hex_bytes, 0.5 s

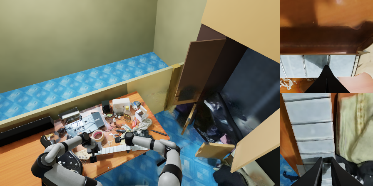R -67 1137 488, 0 100 -4, -9 4 99, 13. L -323 1132 428, 0 100 1, -99 0 -17, 0. Camera 1179, 1 73 68, 100 -1 0

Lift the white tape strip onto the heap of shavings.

80F80E7A37E57FE7FFE9880B80281A8008127F5FFF
